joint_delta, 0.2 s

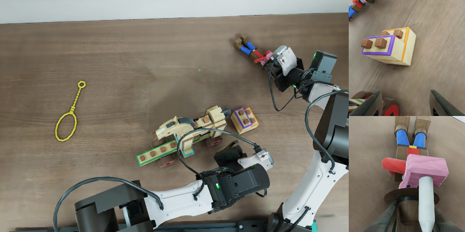R joints -20 127 74 8 -42 -46, 519 -315 33, 71 45 -55, 61 -77 16, 23. L joints -75 107 60 -1 -35 8, 222 -159 89, 70 -37 -61, -70 -50 -51, 42. Camera 29 31 896, 35 -1 -94, -3 -100 0

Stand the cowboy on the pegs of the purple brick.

R525439529404543468477 L500500500500500500501
